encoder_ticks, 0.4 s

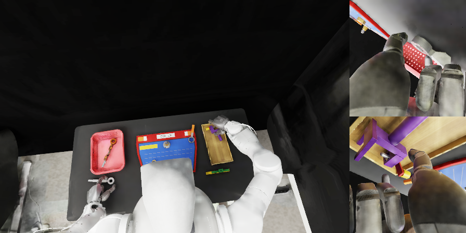R joints 75 -43 -13 52 -107 -15 17, 538 -299 55, 11 6 -99, -96 -24 -12, 60, tips -57 -59 199, -54 -132 199, -26 -77 96, -8 -80 90, 10 -87 79. L joints 152 -114 -111 92 -76 -47 11, 256 381 19, 48 -46 -75, 69 73 -1, 55, tips -53 64 196, -51 128 197, -25 79 99, -6 81 93, 14 87 83. Camera 62 -8 1295, 43 -3 -90, -9 -100 -1
2901,1563,1900,2639,829,1880,2245,60,-57,-59,199,-54,-132,199,-26,-77,96,-8,-80,90,10,-87,79,3773,752,782,3093,1184,1510,2172,55,-53,64,196,-51,128,197,-25,79,99,-6,81,93,14,87,83

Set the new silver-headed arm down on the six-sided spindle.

2901,1563,1900,2639,829,1880,2245,63,-57,-60,199,-54,-131,199,-26,-77,96,-8,-80,90,10,-87,79,3793,734,774,3080,1168,1520,2168,57,-53,64,196,-51,128,197,-25,79,99,-6,81,93,14,87,83
